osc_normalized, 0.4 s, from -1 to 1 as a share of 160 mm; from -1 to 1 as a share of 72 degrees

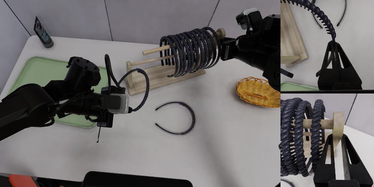R 501 -218 215, 78 36 -51, 42 -91 0, 11. L 253 51 167, 20 -70 -68, -96 -3 -26, 2. Camera 67 -3 657, 44 5 -89, 11 -99 0

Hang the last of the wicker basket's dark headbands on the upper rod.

[0.000, 0.000, 0.000, 0.000, 0.000, 0.000, 1.00, 0.316, 0.127, 0.316, -0.350, -0.032, 0.104, 1.00]
